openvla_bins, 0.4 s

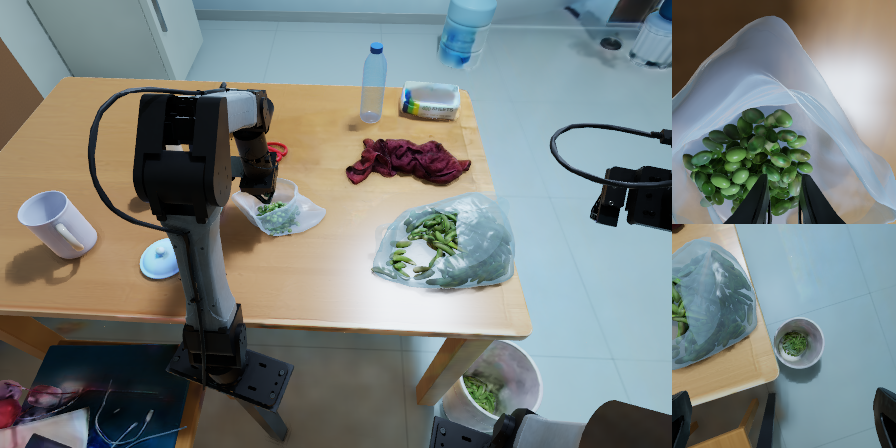R 386 -5 479, 17 18 97, 95 25 -21, 98. L -157 -62 846, 2 57 82, 2 -82 57, 18. Camera 698, 0 -60 -80

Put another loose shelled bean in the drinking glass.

128 128 128 128 128 128 255 129 130 130 128 128 128 47
